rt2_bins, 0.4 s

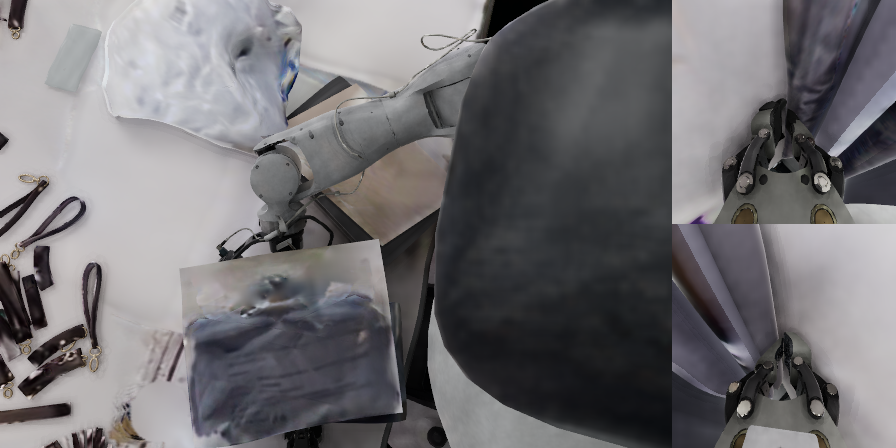R 305 27 8, -29 79 -54, 18 -51 -84, 0. L 236 201 8, 27 -70 -66, 24 -61 75, 0. Camera 217 62 944, 6 -21 -98, -96 -27 0

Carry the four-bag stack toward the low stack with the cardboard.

0 127 130 130 128 126 127 255 129 127 131 128 128 128 255
